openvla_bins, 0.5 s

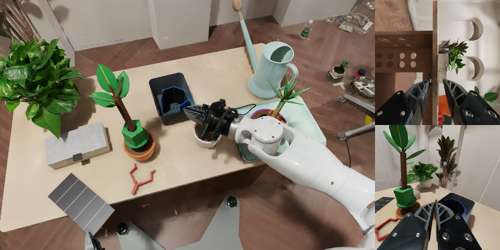R 3 -44 732, -84 -31 44, 50 -76 42, 0. L -307 355 738, -48 -76 44, -1 -49 -87, 25. Camera 817, 0 -49 -87

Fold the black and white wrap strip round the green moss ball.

128 128 128 128 128 128 0 127 125 129 127 127 128 0
